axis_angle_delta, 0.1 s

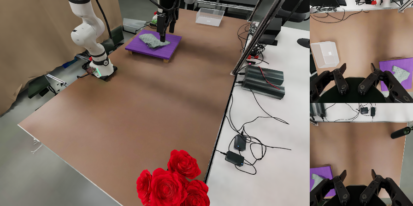R 582 -573 489, -1 -2 -100, 0 -100 2, 90. L 556 469 456, -1 1 -100, -4 -100 -1, 89. Camera 816 -1091 779, -30 50 -81, 87 49 -2

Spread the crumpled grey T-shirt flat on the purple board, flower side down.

left position: -2.9 -4.3 -3.4; rotation: -0.10 -0.46 -0.88 1.2; gripper: 4.9
